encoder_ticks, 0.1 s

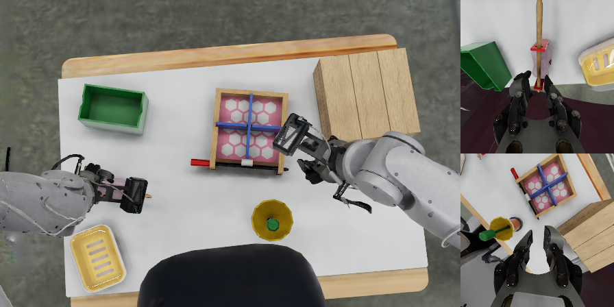R joints -46 -25 33 -119 -25 -4 57, 361 -168 207, 25 42 -87, 80 -59 -6, 21. L joints -20 -67 78 -103 41 7 -12, 356 258 81, 24 -9 -97, -92 29 -26, 24. Camera 186 -9 1345, 17 -1 -99, -8 -100 0
1526,1763,2423,695,1763,2004,2694,21,1819,1287,2930,878,2514,2126,1907,24

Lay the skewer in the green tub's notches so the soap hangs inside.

1515,1804,2435,685,1780,1994,2667,22,1819,1287,2931,879,2513,2124,1905,24
